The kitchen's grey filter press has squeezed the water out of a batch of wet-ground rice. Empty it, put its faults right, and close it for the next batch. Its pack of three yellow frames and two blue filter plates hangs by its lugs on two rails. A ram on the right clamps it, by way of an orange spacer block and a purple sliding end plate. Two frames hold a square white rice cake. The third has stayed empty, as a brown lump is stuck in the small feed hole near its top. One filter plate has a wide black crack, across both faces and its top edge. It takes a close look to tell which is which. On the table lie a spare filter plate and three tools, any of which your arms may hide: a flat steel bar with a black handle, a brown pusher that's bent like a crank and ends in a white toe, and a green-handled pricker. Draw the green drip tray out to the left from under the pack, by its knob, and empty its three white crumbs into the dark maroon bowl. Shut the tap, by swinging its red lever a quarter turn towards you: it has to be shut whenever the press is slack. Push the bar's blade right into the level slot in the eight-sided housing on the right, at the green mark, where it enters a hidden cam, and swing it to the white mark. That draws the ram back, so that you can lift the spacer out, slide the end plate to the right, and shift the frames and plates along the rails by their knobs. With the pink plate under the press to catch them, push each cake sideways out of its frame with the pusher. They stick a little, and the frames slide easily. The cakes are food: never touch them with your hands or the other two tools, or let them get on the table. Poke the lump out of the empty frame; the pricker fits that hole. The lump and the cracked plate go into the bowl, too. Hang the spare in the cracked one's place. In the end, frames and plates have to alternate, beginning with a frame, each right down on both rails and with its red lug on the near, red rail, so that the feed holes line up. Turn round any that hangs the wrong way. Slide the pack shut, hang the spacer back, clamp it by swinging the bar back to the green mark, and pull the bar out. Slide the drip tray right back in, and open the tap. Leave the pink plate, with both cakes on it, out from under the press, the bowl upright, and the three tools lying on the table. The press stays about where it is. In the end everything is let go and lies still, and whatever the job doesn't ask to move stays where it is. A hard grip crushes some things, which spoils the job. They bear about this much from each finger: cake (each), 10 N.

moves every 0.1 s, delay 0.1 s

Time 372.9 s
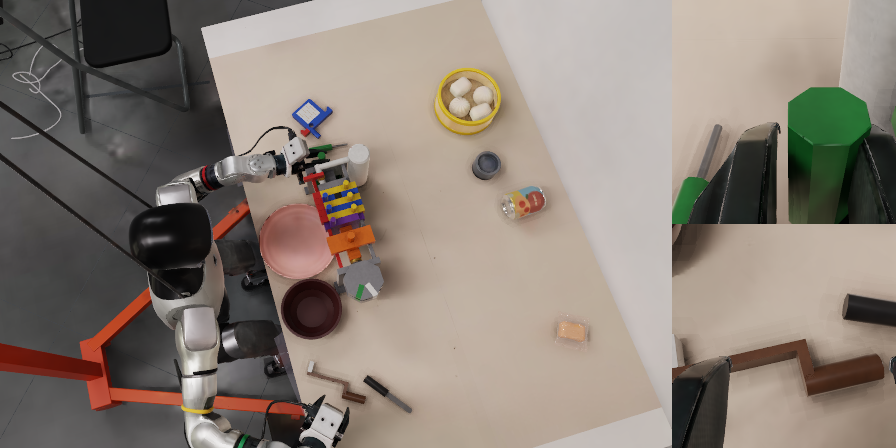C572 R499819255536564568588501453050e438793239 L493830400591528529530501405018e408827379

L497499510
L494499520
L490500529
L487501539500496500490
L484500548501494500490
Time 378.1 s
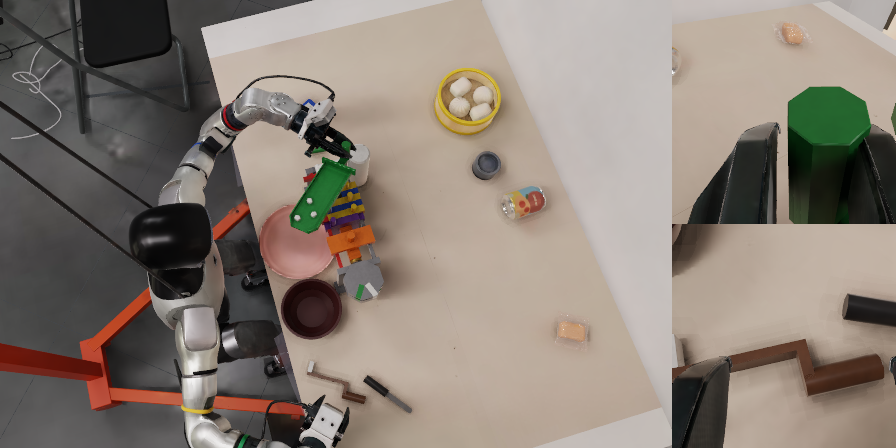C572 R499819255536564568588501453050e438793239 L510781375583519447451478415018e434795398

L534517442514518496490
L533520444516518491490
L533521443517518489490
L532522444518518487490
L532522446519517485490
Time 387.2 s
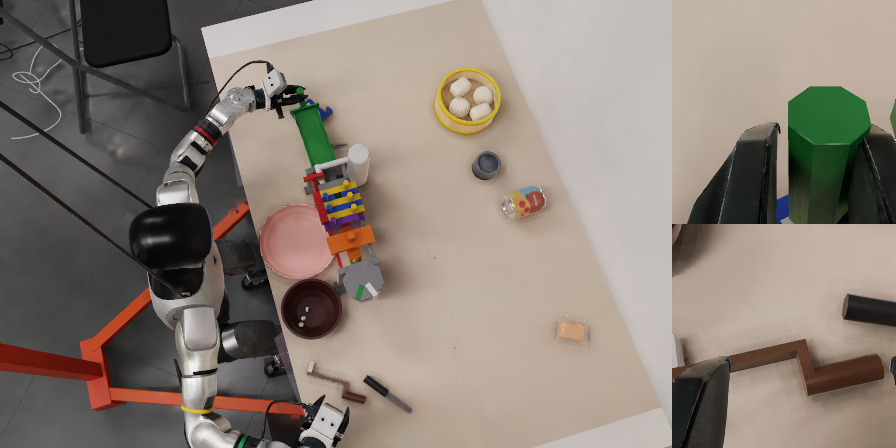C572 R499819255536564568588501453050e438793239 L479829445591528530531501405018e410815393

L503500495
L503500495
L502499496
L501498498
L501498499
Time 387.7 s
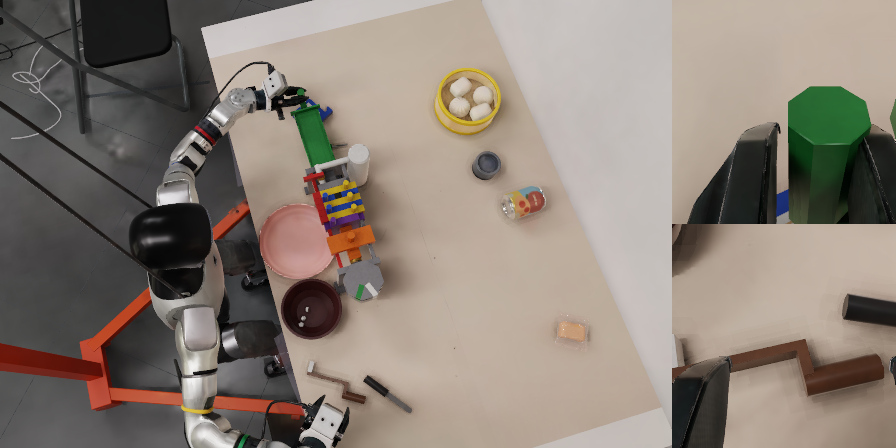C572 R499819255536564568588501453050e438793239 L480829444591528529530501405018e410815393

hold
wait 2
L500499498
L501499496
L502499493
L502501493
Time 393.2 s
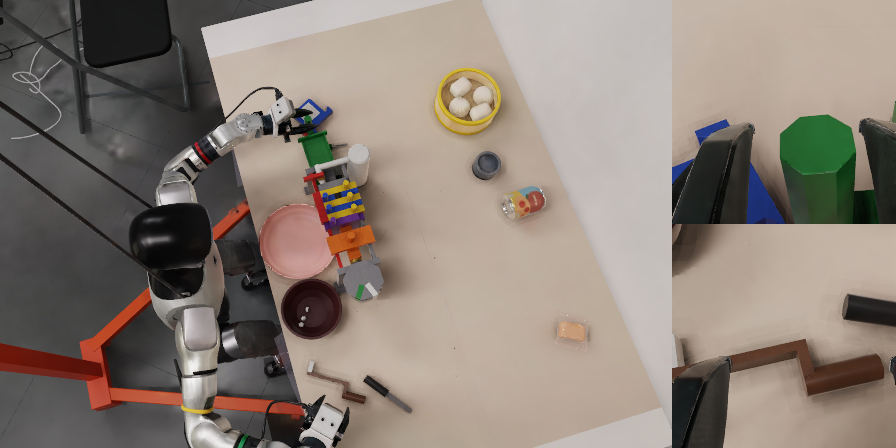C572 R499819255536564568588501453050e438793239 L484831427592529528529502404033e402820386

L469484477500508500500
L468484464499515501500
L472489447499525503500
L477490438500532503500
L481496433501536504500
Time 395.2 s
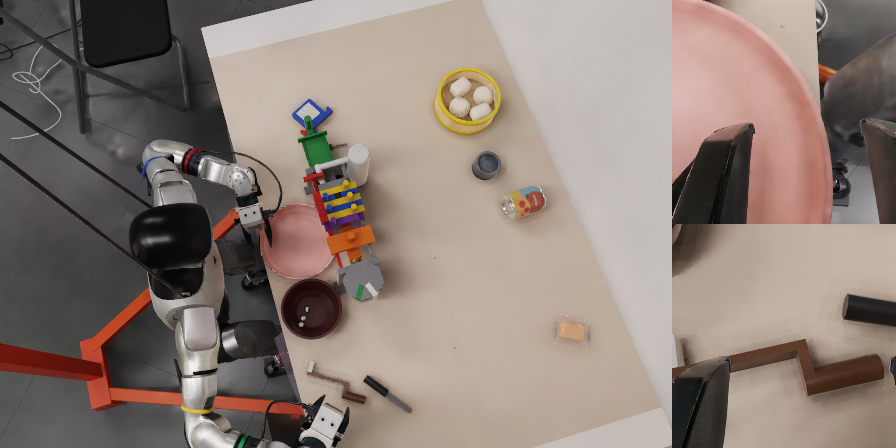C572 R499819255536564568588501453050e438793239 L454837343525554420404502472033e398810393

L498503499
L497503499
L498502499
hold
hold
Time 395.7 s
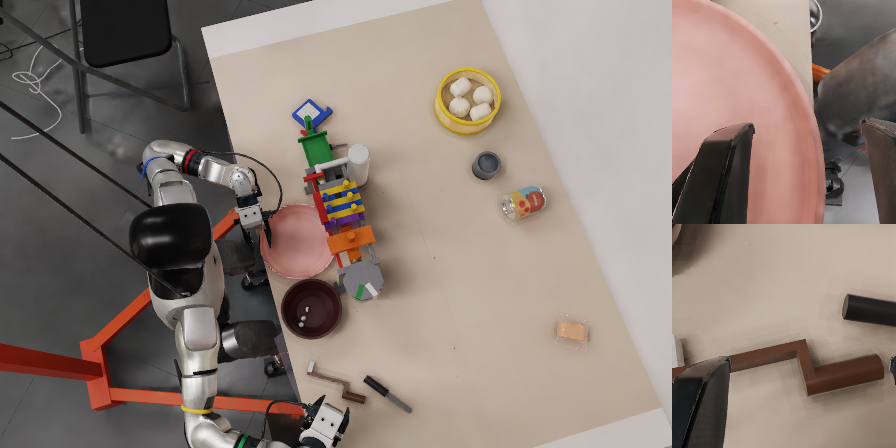C572 R499819255536564568588501453050e438793239 L453838342524554419404500472033e398810392

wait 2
L501504499
L501509499
L501514498
L501516498
L501517498501500499500
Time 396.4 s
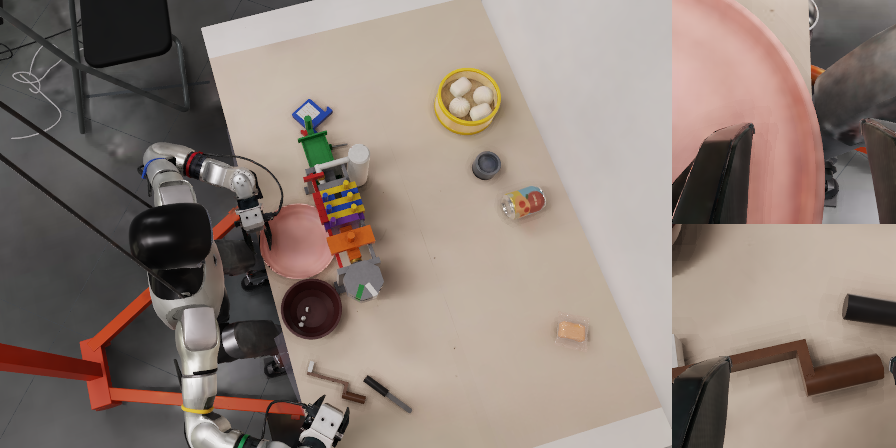C572 R499819255536564568588501453050e438793239 L453842342523554419404498471033e398812391

L501516498
L501510498
L501505499
L509501502
L517500505
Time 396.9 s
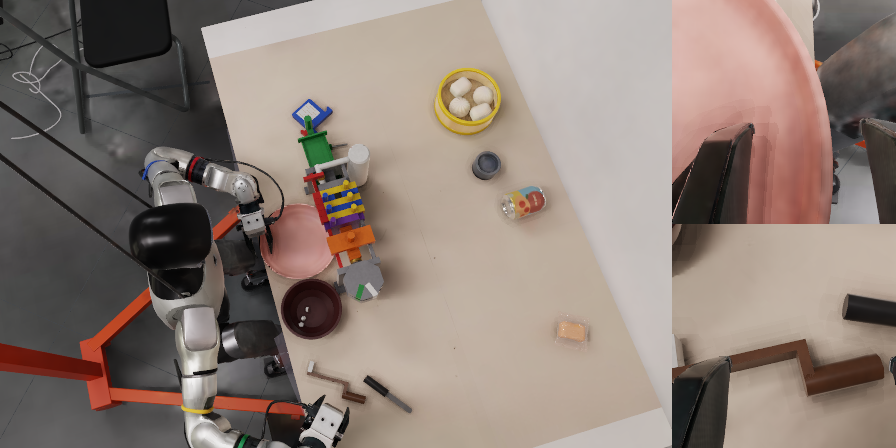C572 R499819255536564568588501453050e438793239 L454847341524555420404499471033e400815390

L524499508
L526501510
L529500511
L529500511
L529500511
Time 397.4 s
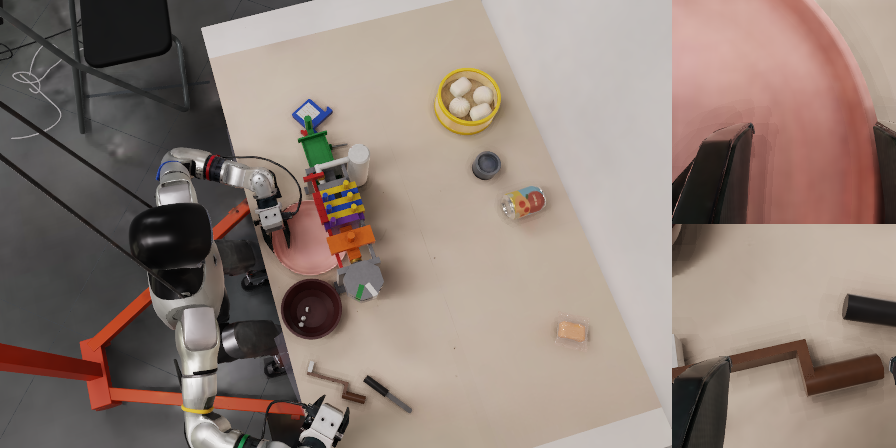C572 R499819255536564568588501453050e438793239 L467847346524555420404501472034e410817391

L529501511
L524500509
L519499507
L510498504
L506498502
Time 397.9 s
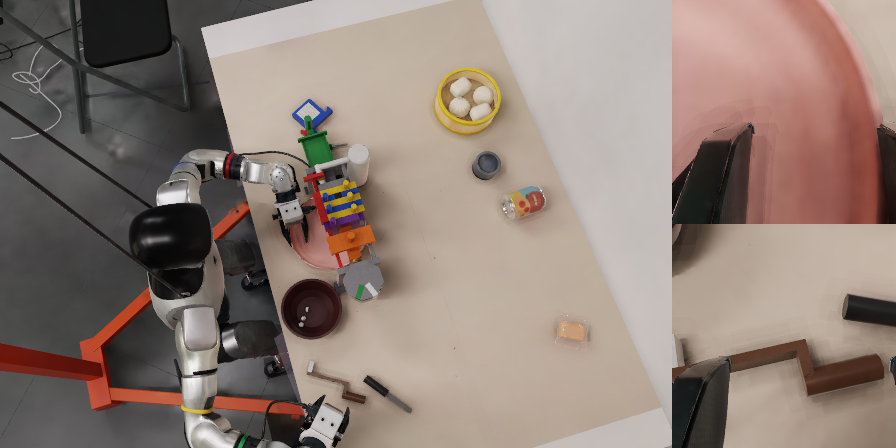C572 R499819255536564568588501453050e438793239 L476848349523555420404498471034e418818390

L503497501
L503496500
L503496500
L503496500
L502497500
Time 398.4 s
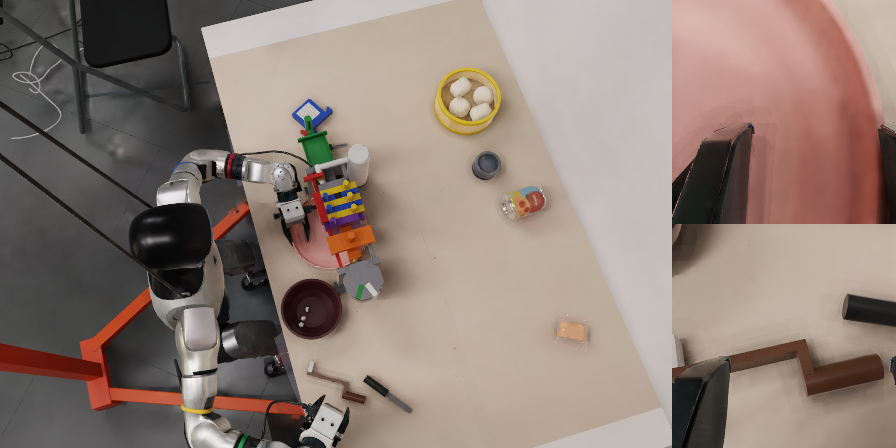C572 R499819255536564568588501453050e438793239 L476848349523555420404498472034e419818390

L502497500
L501498500
L501498500
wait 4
R507504505500510502500 L497497500
R515508509500519504500 L493495499
R520510512501528507492 L493479498499499500500
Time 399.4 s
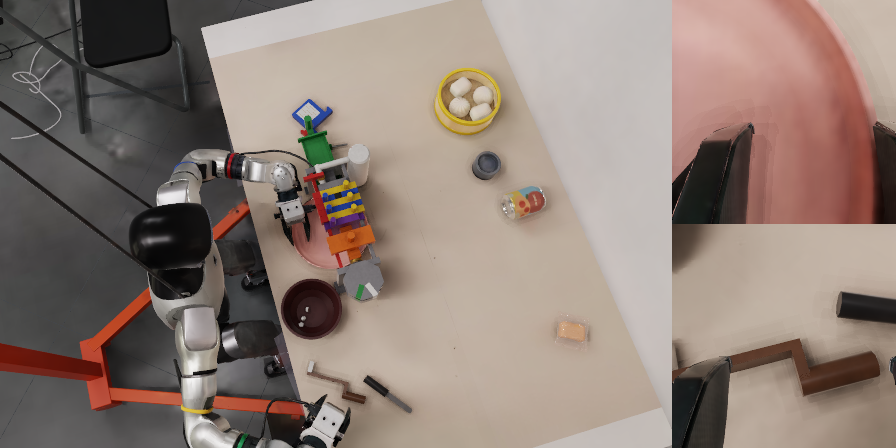C572 R501820256541565564583502444050e439793239 L475846349523555420404500472034e418818391

R523511511502534508492 L495464498
R521512504501536510493 L491449493490495497493
R520512499499536510500 L484445488481491496493
R523517490497536511500 L484445497476485491495
R526522486497536511500 L488447509475480487500
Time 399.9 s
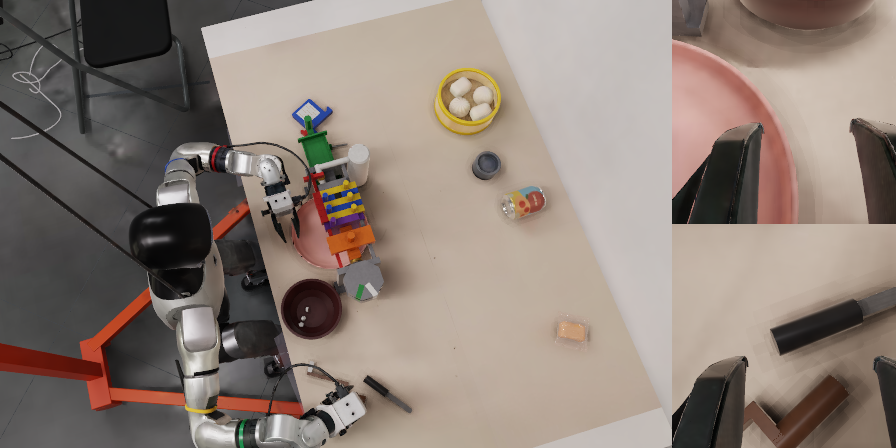C572 R513823257562569536543508410040e444796242 L470827347533539414407497463027e410816392

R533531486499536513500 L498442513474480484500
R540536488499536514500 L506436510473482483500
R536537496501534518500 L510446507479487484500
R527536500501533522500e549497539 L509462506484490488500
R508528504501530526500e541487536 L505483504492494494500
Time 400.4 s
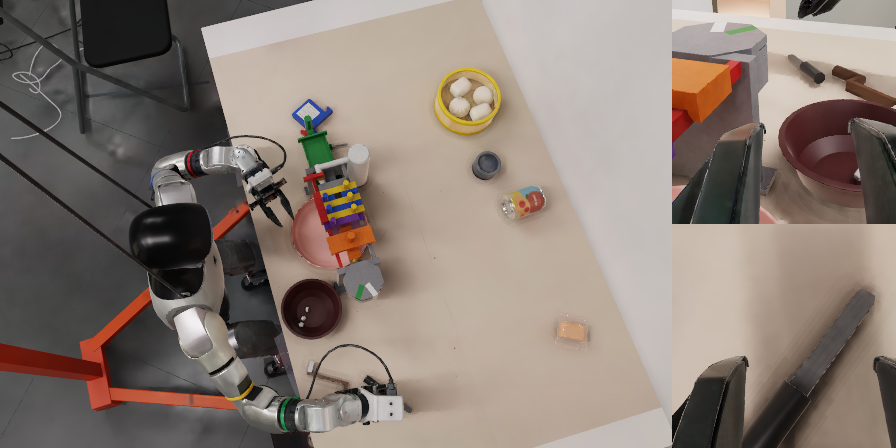C572 R532833256559580506490514402040e464800254 L471805351559498419419500441027e400819386

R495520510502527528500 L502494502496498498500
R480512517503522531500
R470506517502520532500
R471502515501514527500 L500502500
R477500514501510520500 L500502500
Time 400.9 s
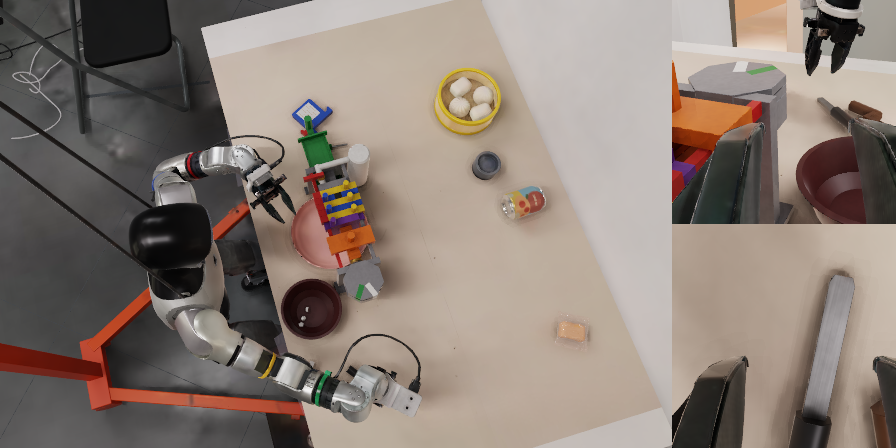C572 R523838262516599494451502413040e476794266 L472802351560494420420501440027e400820385

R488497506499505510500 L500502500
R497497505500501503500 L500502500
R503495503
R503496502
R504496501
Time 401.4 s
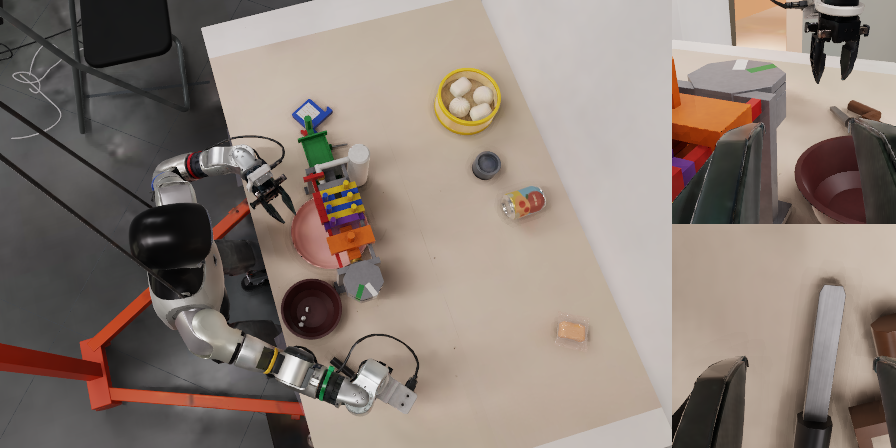C572 R520838263508600495447500415040e477792268 L472803351560495421420500439027e400820385

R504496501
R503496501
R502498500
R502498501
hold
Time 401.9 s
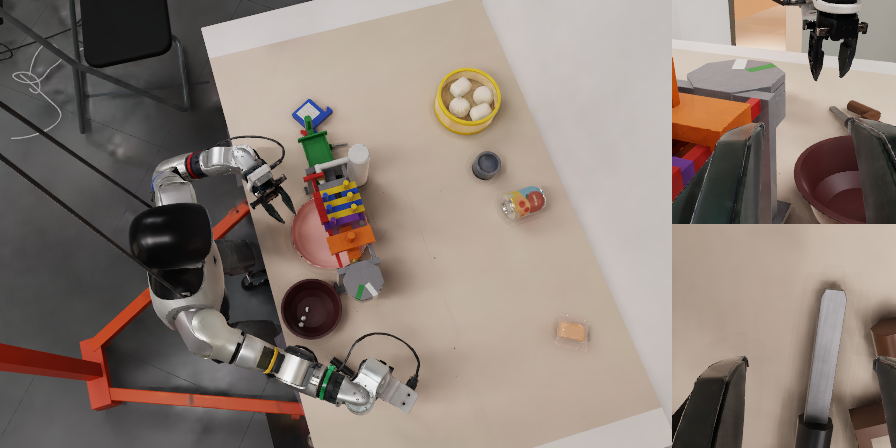C572 R521837264510599494448500414040e478792268 L472803351560495420420500440027e400820385

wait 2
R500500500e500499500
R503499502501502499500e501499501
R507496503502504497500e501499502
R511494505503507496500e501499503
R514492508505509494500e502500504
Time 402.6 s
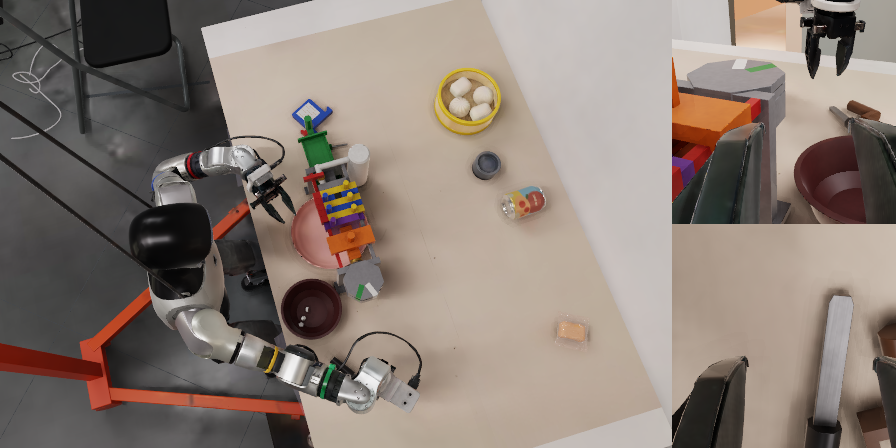C572 R523836264512599494445502417040e478791269 L472803351560495420420500440027e400820385

R517491508506511493500e502502504
R520488509507513490500e502503505
R523485508508516489500e502502505
R526482510510518487500e502502507
R527480508511520487500e503498506
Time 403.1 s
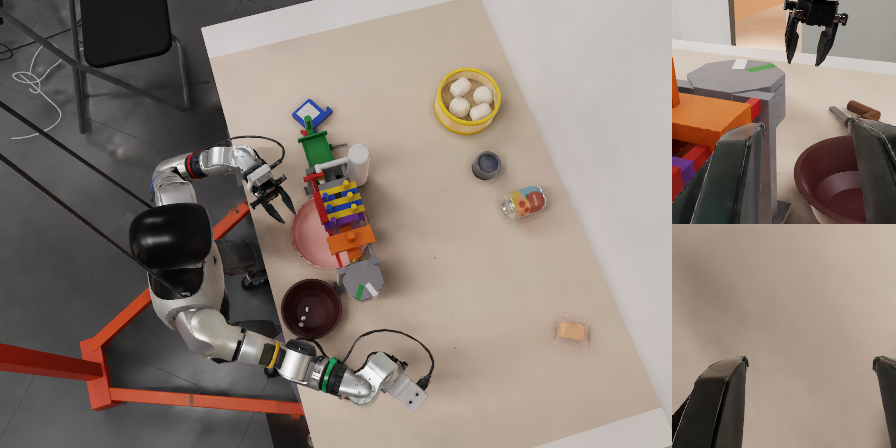C572 R532831268525597500431518430040e479791272 L472803351560495420420500440027e400820385

R529475508513521486500e503497508
R529473505514523485500e503496509
R528473502515525486500e503497510
R527473499516527486500e503498510
R525471495518529486500e503496510
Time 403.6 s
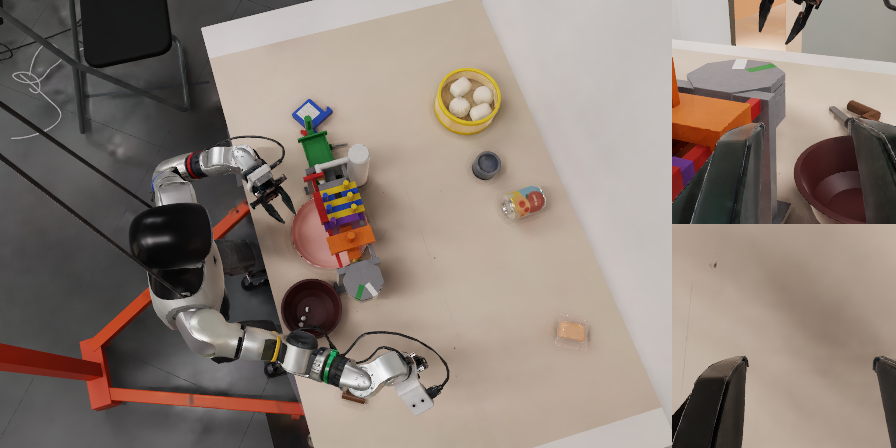C572 R544820272546589508419545463040e480791276 L472803351560495420420500440027e400820385

R522473492519530487500e503498512
R519473487519532487500e503497512
R515476484520533488500e502497512
R511480480521534490500e502497512
R506484478521534492500e502495512
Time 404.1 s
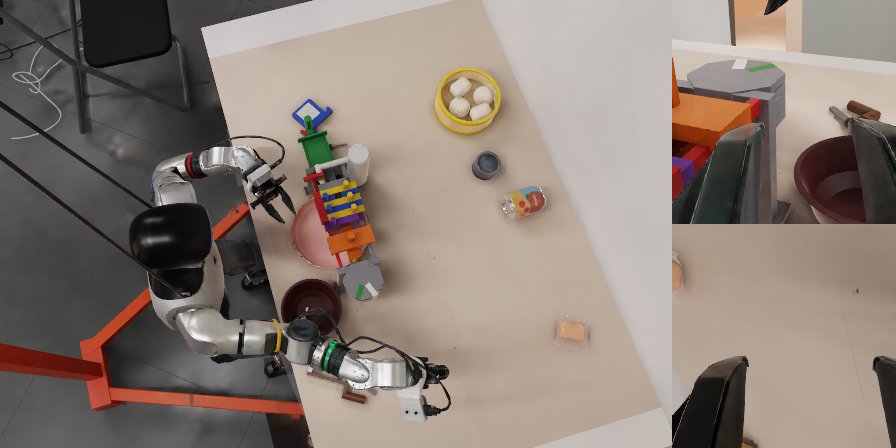C572 R553810269565576508424563519040e481789282 L472803351560495420420500440027e400820385

R501490477521535494500e502495513
R496498478521535496500e501497515
R491502476521535497500e501496514
R486508477521536500500e500496514
R481514482520535502500e500496515
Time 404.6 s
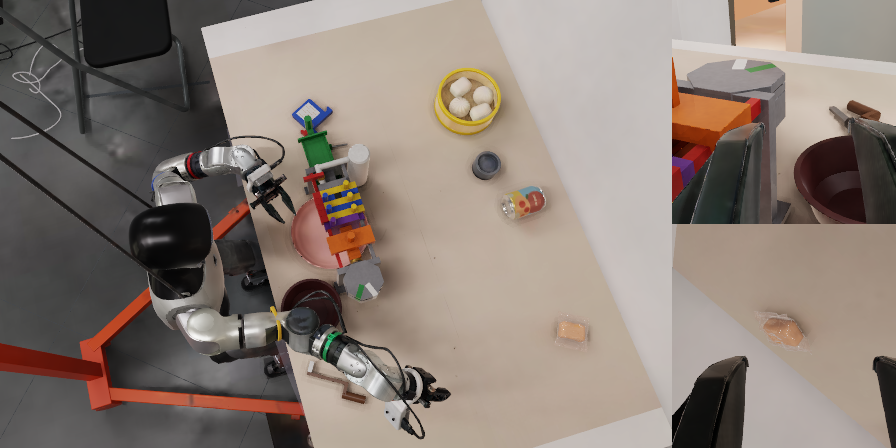C572 R552809260570571497452550572040e482787288 L472803351560495420420500440027e400820385

R476519484520535505500e500497514
R471523488519534507500e499497514
R468525493518532508500e499496514
R465527500517530510500e498496516
R461528502515530512500e498496514
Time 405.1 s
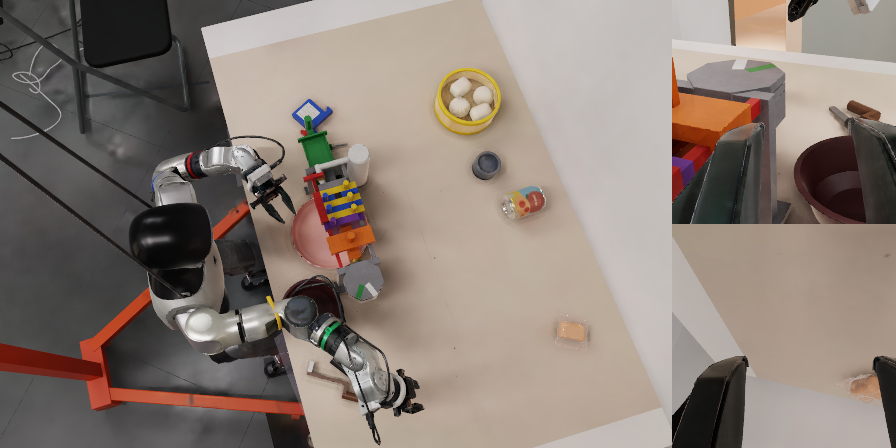C572 R540819257559580488493519598040e482786294 L472803351560494420420500440027e400820385

R460527507514528514500e498496513
R459526511513526515500e498497512
R458523513512524515500e498497511
R459520516510522515500e497497512
R460517518509520516500e497497511
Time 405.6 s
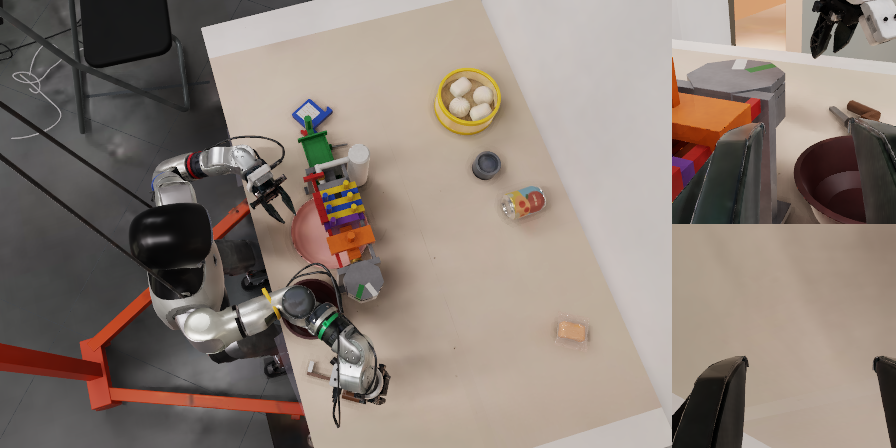C572 R522831263535593490530499595040e481784299 L472803351560494420420500440027e400820385

R462514519508518516500e497497509
R465511518507516515500e497498508
R468508517505514513500e497498508
R472505515504512512500e497498508
R476503513502509510500e498498507
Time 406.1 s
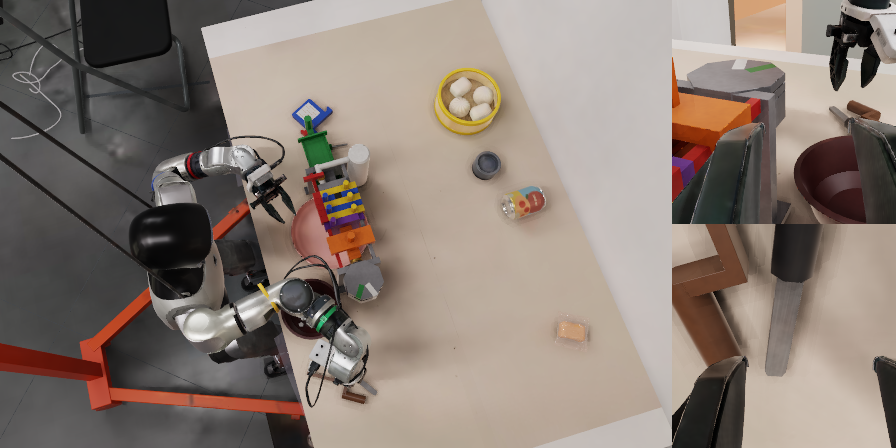C572 R507837272513599498553495585040e480783303 L472803351560494420420500440027e400820385

R481501509501507509500e498499505
R486500506500504506500e498499504
R492498502499502504500e499499502
R497497499e500500501
R500497497
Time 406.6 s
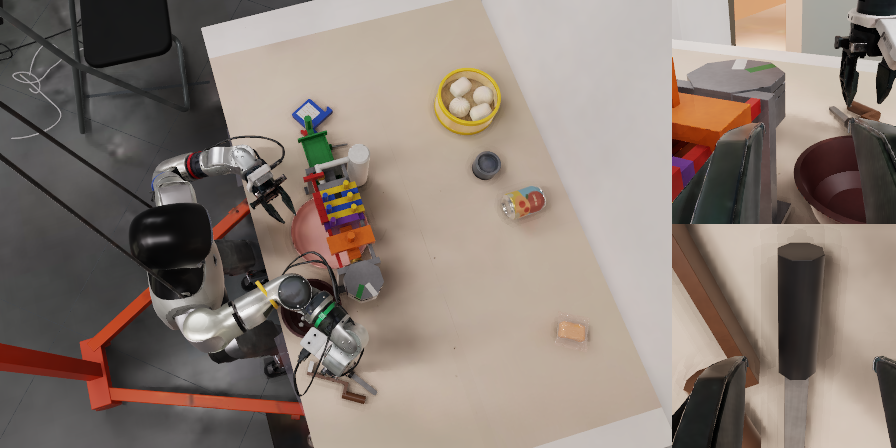C572 R501838276503600501561497580040e479782304 L472803351560494420420500440027e400820385

R502497496497499500500
R502497496497499500500
R502497496497499500500
R502498496497498500500
R501499497
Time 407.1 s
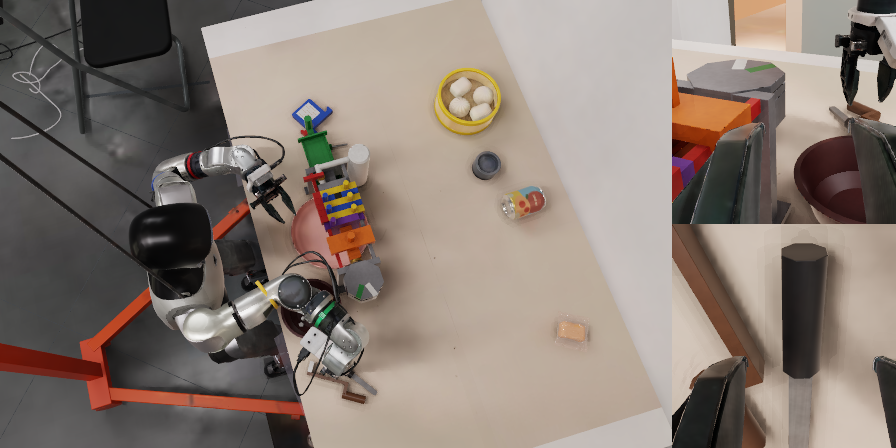C572 R501838275503600499560498580040e479783304 L472803351560494420420500440027e400820385

R500500498
hold
hold
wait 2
R501508500500501499494
R501516500500501499494
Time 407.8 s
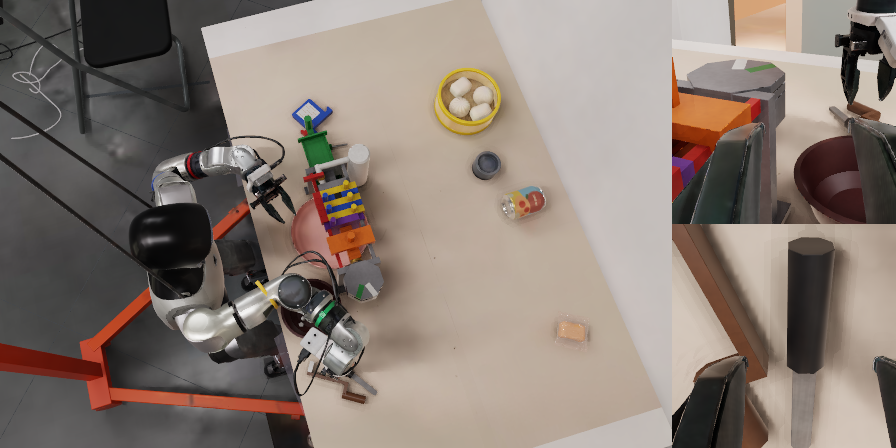C572 R501838274502600497560501580037e479784304 L472803351560494420420500440027e400820385

R504522501500501497492
R505522501500501497495
R505518501500501497500e499508500
R504515502e500501500
R504514503502501497500
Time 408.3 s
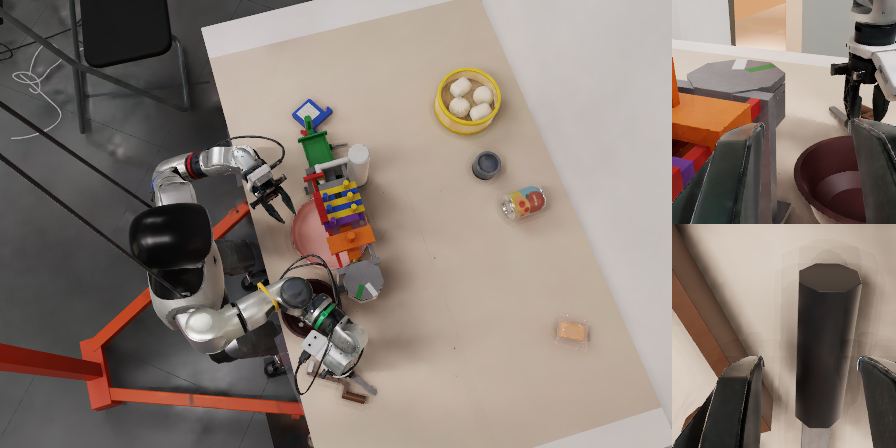C572 R501848274504600496560501580030e478791304 L472803351560494420420500440027e400820385

R503515502
R501510502
R502504502
R502500501
R502500501
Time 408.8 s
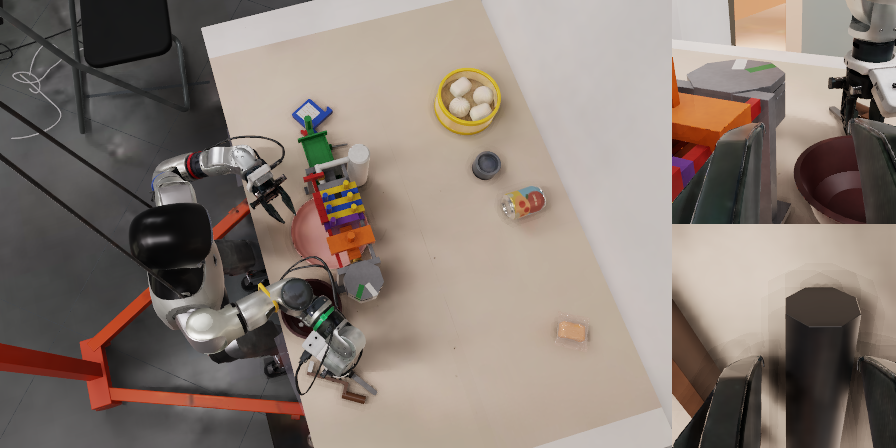C572 R501851274504600497560499580030e478792304 L472803351560494420420500440027e400820385

hold
hold
hold
hold
R500500500500500500469
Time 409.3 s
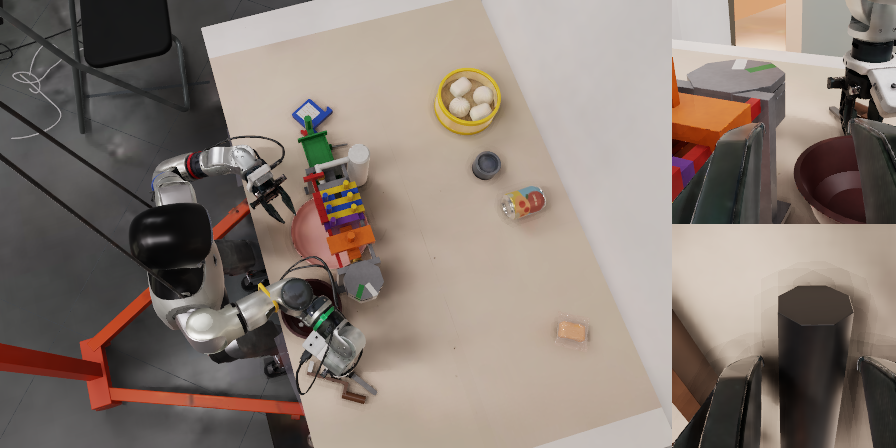C572 R502851275505600498561499580030e478792304 L472803351560494420420500440027e400820385

R500500500500500500469
R500500500500500500483
R500500500500500500483
R500500500500500500483
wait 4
R500489500
R500479500
R499471499499496501490
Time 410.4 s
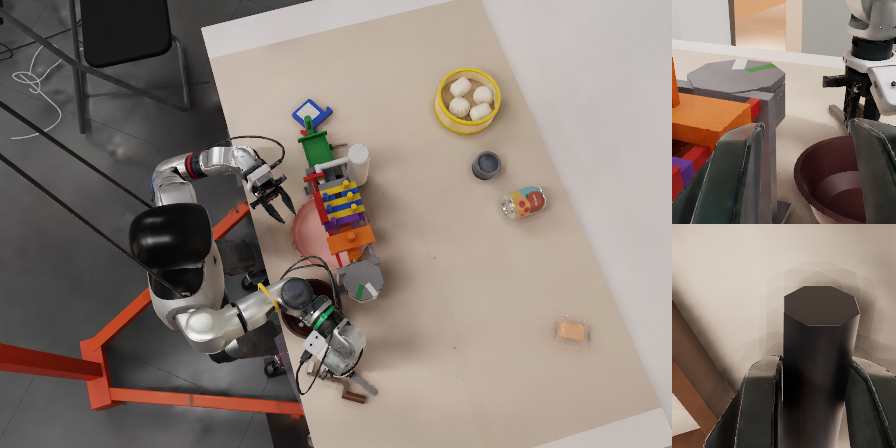C572 R503848275506600497560499580018e478789305 L472803351560494420420500440027e400820385

R498470499499492502490
R498476499498481503490e498467504
R500481500498472503490e496471506
R499486501498465503490
R498487501498464504490
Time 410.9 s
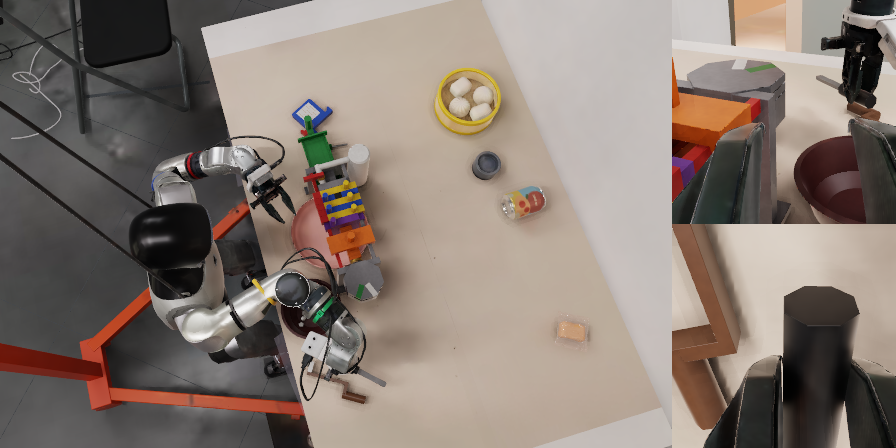C572 R504837275506600497535500594018e477778307 L472803351560494420420500440027e400820385

R498484502498463503490
R499483503499462502490
R498482504500462501490
R498483504501463501490
R498484506502463501490
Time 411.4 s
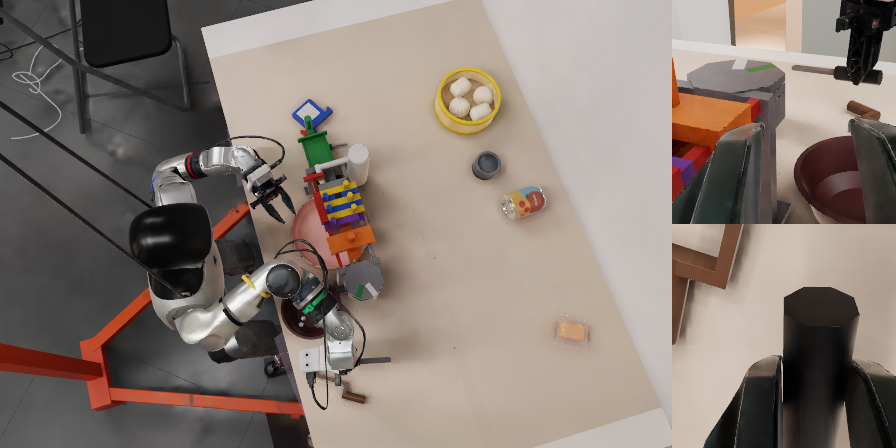C572 R503829276507600500483501598018e474770310 L472803351560494420420500440027e400820385

R499486506502463501490
R500488507502462500490
R500490508502462500490
R499491508502463499490
R498492508502463499490
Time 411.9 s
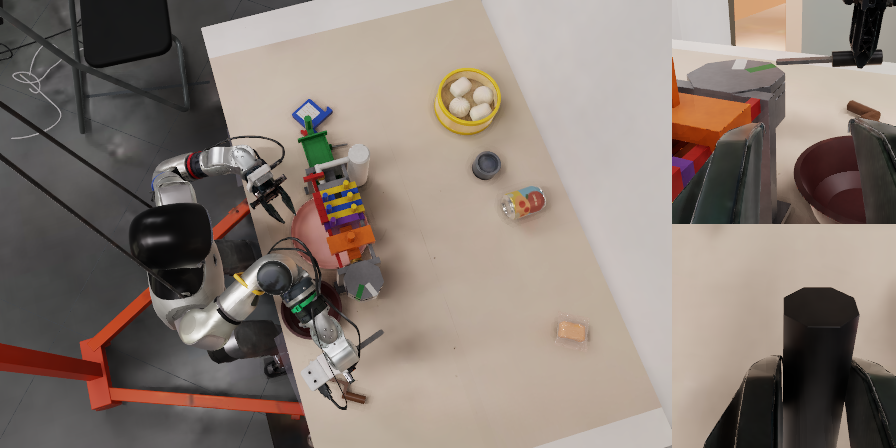C572 R503824279506600506434499575018e472764310 L472803351560494420420500440027e400820385

R496494508502463499490
R496494507502462499490
R496495505502469498490
R498495504501476498490
R500497503500487499490
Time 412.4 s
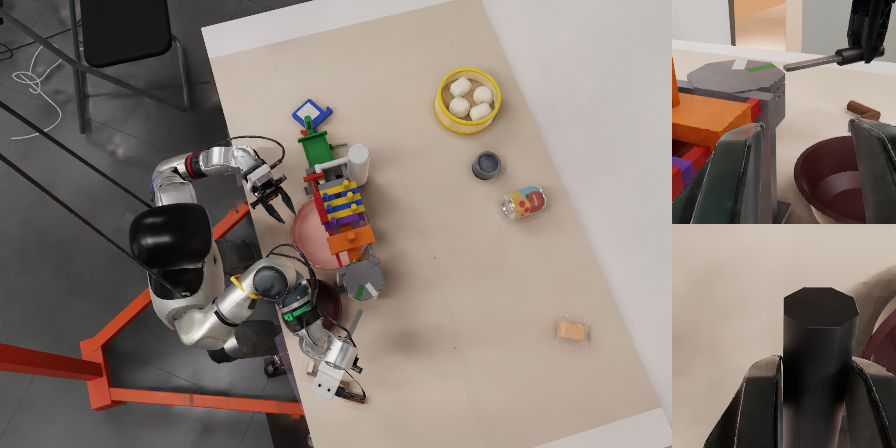C572 R500822281502599512407498537018e471761308 L472803351560494420420500440027e400820385

R501497502500494499490
R502498501
R502498501
R503498501
R503498501
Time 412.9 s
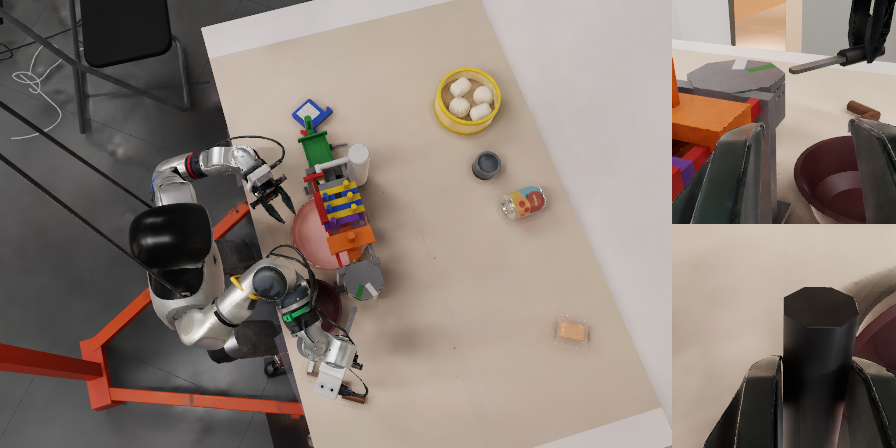C572 R500822281501599512405497532018e471760307 L472803351560494420420500440027e400820385

R502498500
R501499500
R501499500
hold
hold
hold
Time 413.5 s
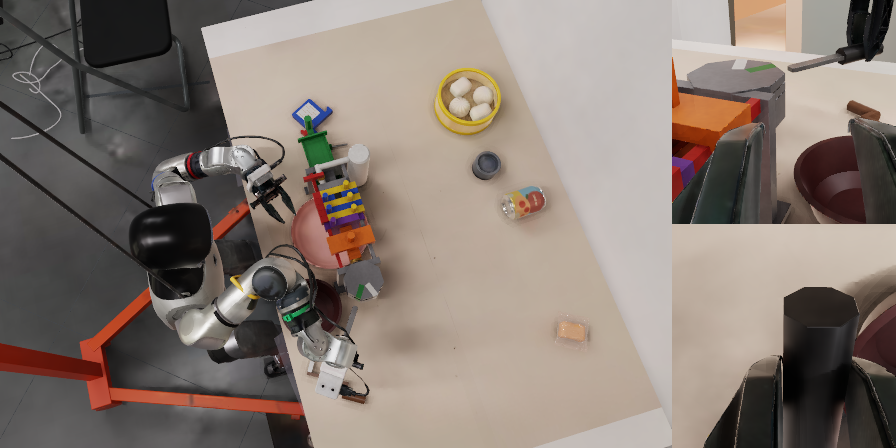C572 R501821281502599512405498532018e471760308 L472803351560494420420500440027e400820385

hold
R502504505501499500490
R504507510502498499490
R504507510503498499490
R502506506
R500504502
R500503501
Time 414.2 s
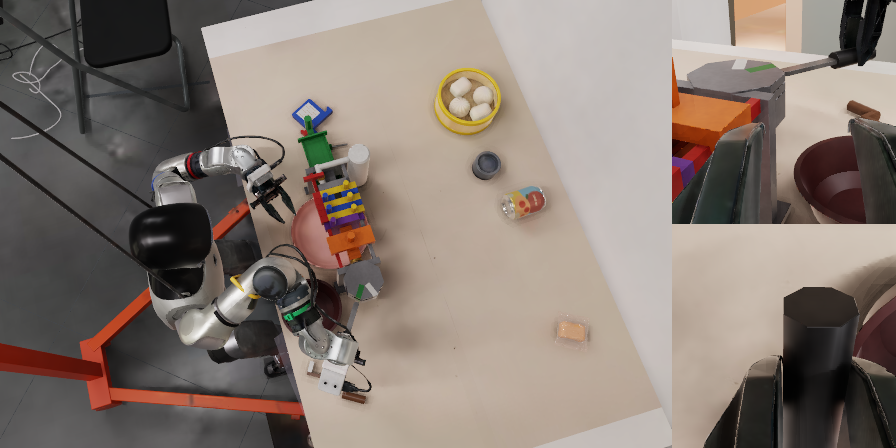C572 R502822284503599514405499530018e471761308 L472803351560494420420500440027e400820385

R499502501
R499502501
R499502501
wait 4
R501500503
R502500505
R502500506
R503499507
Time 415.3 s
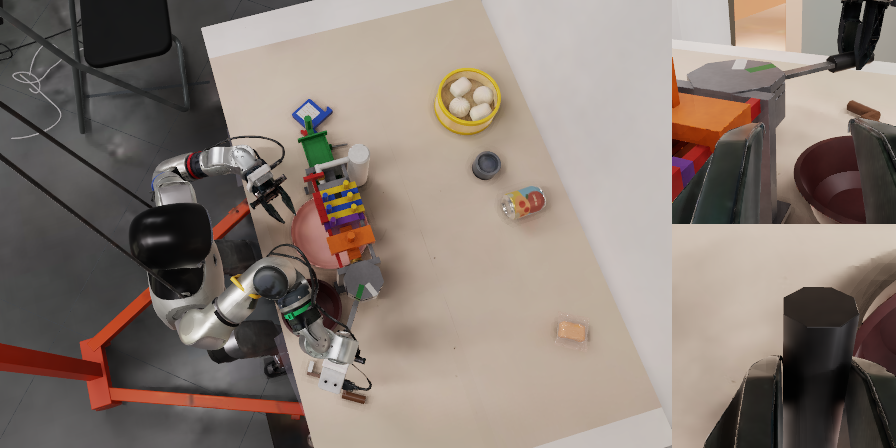C572 R502823285503599515405499530018e471761308 L472803351560494420420500440027e400820385

R503499508
R503499507
R503498507
R500500500500500500490
R500500500
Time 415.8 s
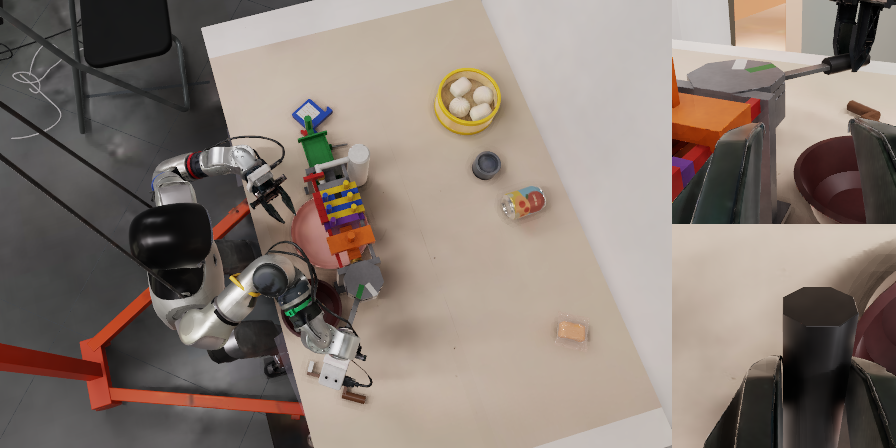C572 R502824287503599515405498531018e471761309 L472803351560494420420500440027e400820385

hold
hold
hold
R496499490
R494498481498500500490
R495498484
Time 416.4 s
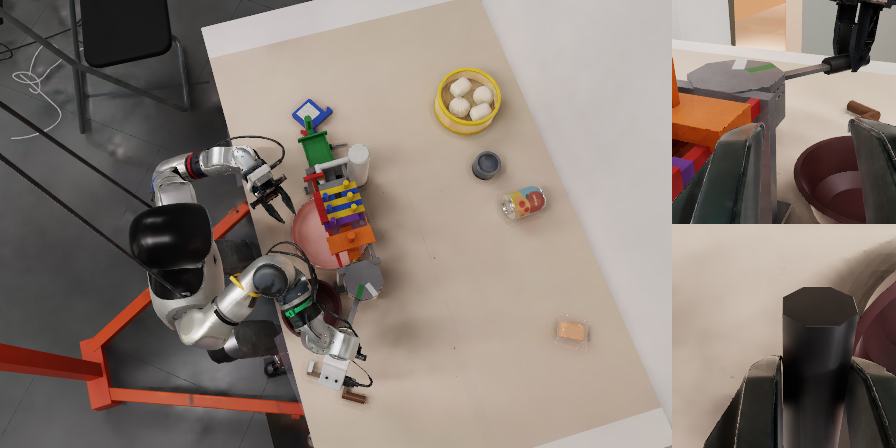C572 R502823284503599515405498531018e471761309 L472803351560494420420500440027e400820385

R497499492
R499499498
hold
hold
hold
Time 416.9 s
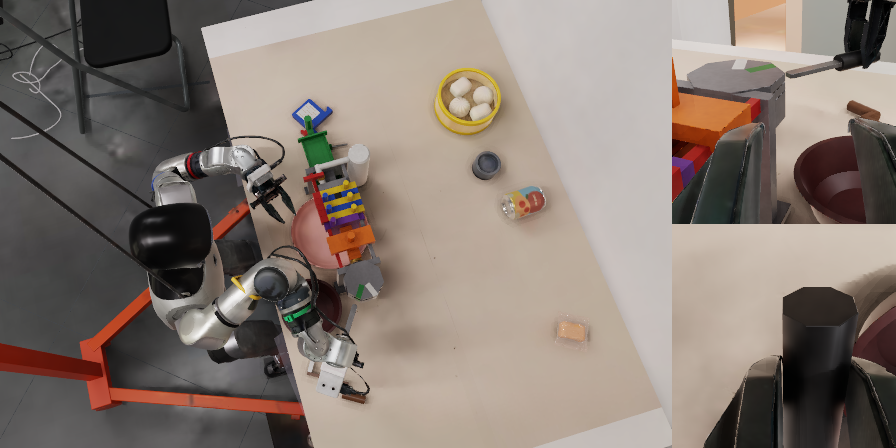C572 R501823282502599513405498531018e472761308 L472803351560494420420500440027e400820385

R501499502
R502500505
R503500507
R505499510
R505499511
R504499511
R504499510
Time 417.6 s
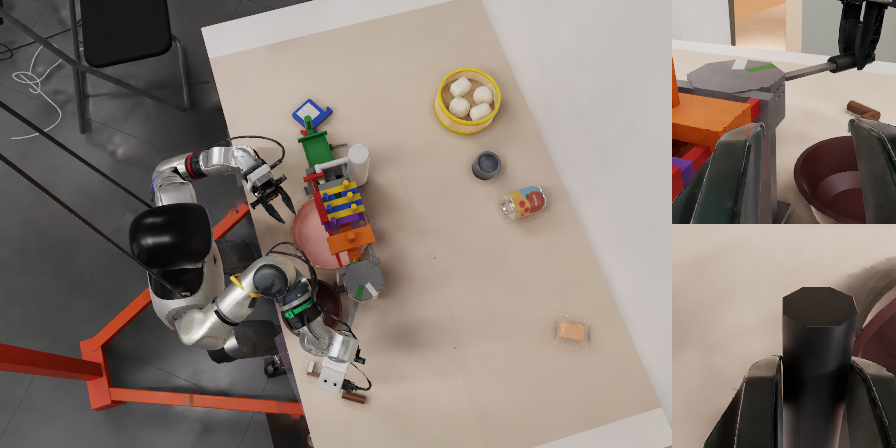C572 R502824285502599512405498531018e471761309 L472803351560494420420500440027e400820385

R504498511
R504498511
R505499512
R500500500500500500490
R500500500
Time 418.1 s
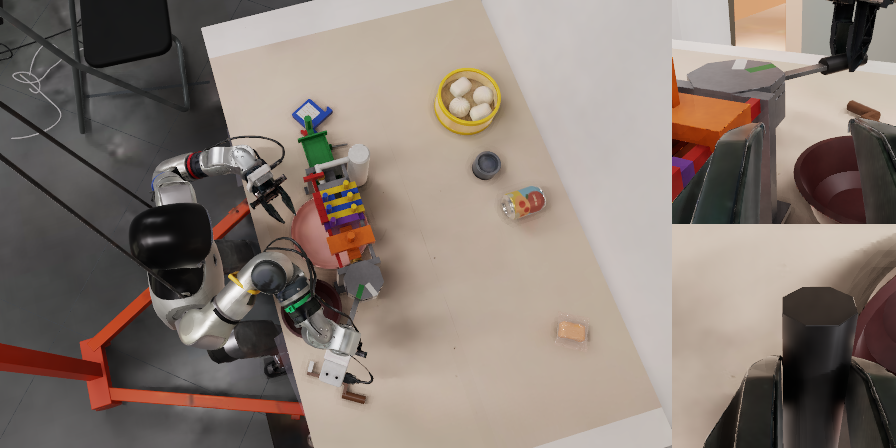C572 R503823288503599513405498531018e470762311 L472803351560494420420500440027e400820385

hold
hold
hold
hold
R500500498
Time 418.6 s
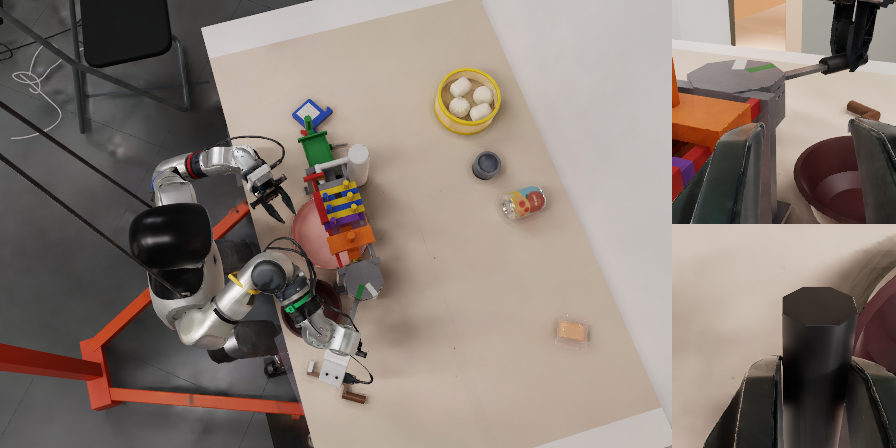C572 R502823287502599512405498532018e470761311 L472803351560494420420500440027e400820385

R499500495501499499490
R498500492
R496500489
R496500489
R496500489
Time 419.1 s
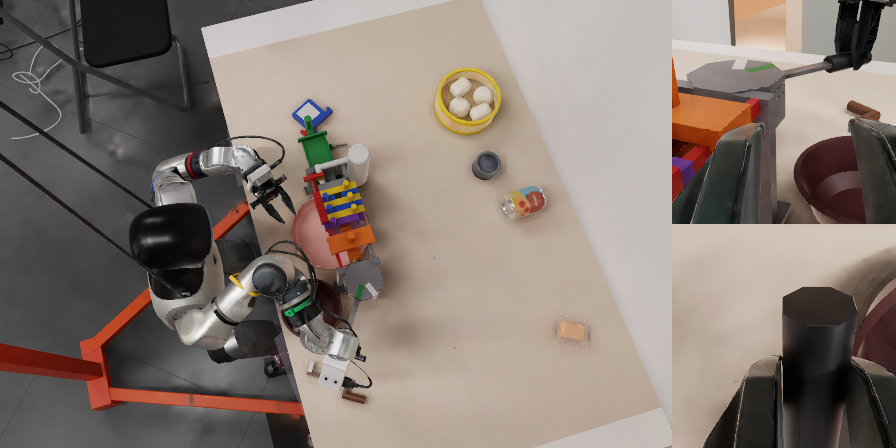C572 R502823285503599513405499531018e471761309 L472803351560494420420500440027e400820385

R498500492
R499500496
R499500498
hold
hold
R500501501
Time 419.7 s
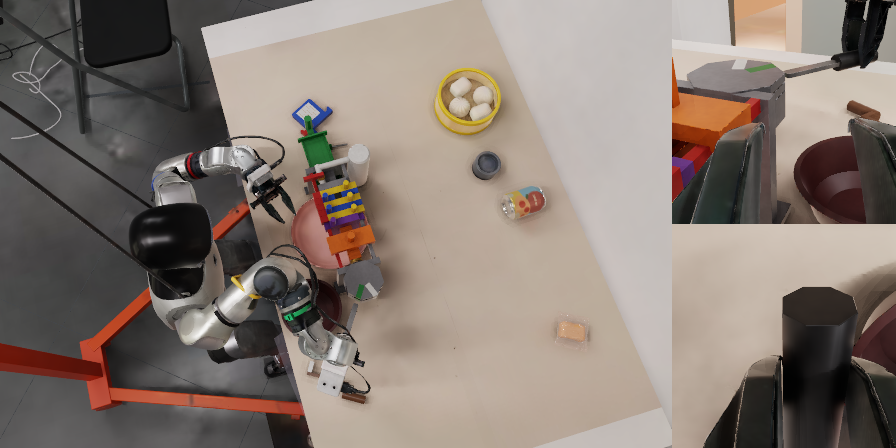C572 R501823283503599513405499531018e471761308 L472803351560494420420500440027e400820385

R501502503
R501502503
R501502503
R501501502
R501501502
R501501502
R501500502
hold
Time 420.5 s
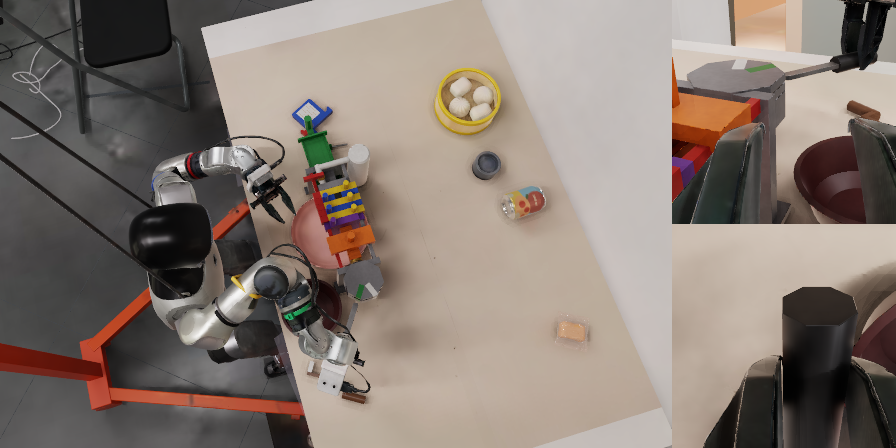C572 R501824283503599513405498531018e471761308 L472803351560494420420500440027e400820385

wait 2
R501500503
R502500506
R502500506
R502499507
R502499508
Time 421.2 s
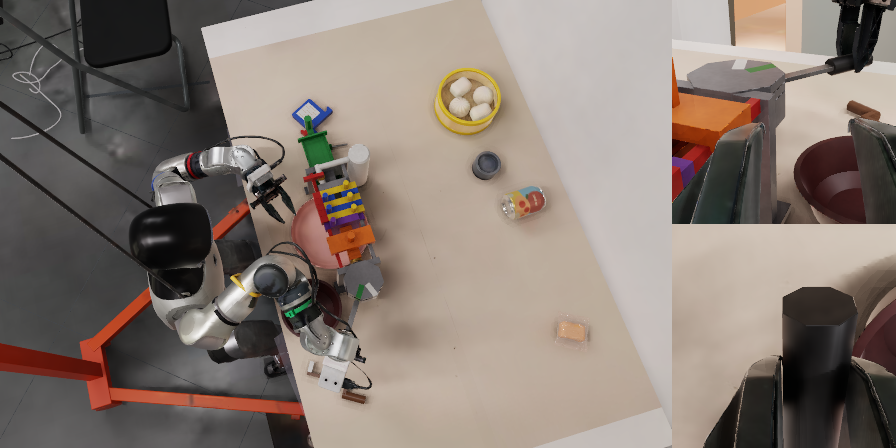C572 R502824285503599513405499531018e471762309 L472803351560494420420500440027e400820385

R503498507
R504498508
R505498510500499499490
R500500500500500500490
R500500500500500500490
